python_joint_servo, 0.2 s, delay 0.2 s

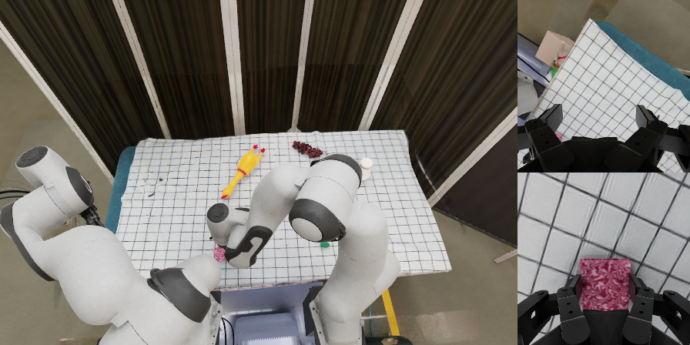R joints 35 18 23 -145 -22 160 100, 216 138 20, -1 -2 -100, -92 -38 1, 52. L joints 29 -39 19 -147 12 108 -131, 216 519 321, -3 -3 -100, 82 58 -4, 85. Camera -198 30 1210, 54 -1 -84, -3 -100 0
right.servo_j([0.604, 0.319, 0.393, -2.539, -0.383, 2.790, 1.739])
right.gripper.move(0.052)
left.servo_j([0.507, -0.673, 0.332, -2.570, 0.213, 1.877, -2.279])
left.gripper.move(0.085)

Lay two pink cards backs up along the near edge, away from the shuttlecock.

right.servo_j([0.620, 0.324, 0.384, -2.542, -0.392, 2.818, 1.772])
right.gripper.move(0.072)
left.servo_j([0.513, -0.715, 0.347, -2.615, 0.239, 1.918, -2.237])
